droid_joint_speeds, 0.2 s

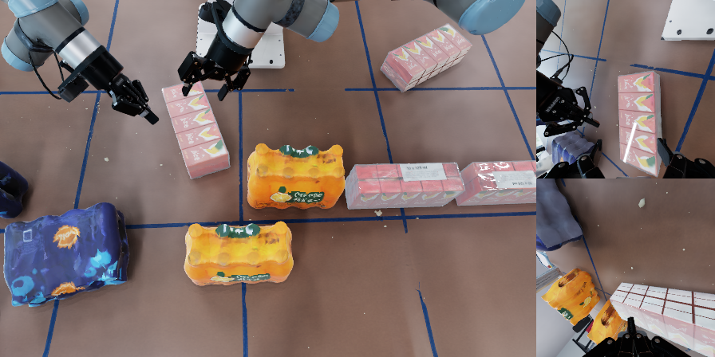R joints 22 -89 104 -19 86 163, 380 -210 124, 43 61 -67, -87 8 -49, 0. L joints -20 -132 -96 -119 -99 80, 345 -93 157, 15 -50 -85, -24 82 -53, 88. Camera 852 -4 791, -42 7 -90, 6 100 5

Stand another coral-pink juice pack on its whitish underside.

[-0.09, 0.12, -0.38, 0.27, -0.07, -0.01, 1.00, 0.09, 0.03, 0.28, -0.31, 0.11, -0.06, 0.00]
